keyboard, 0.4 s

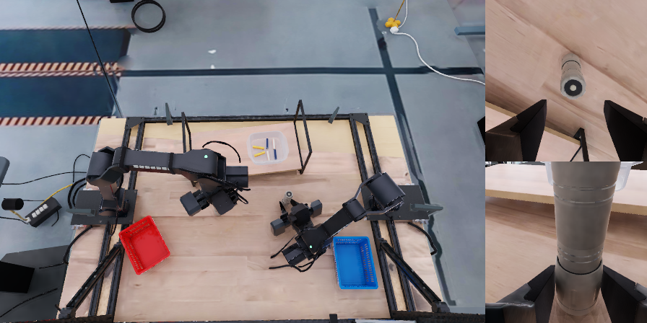R 143 972 317, -41 31 86, 90 1 43, 31. L -95 854 295, 0 100 1, -83 0 -56, 43. Camera 1005, -1 90 44, 100 1 0

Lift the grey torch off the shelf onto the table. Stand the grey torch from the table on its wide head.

R> f9 x31
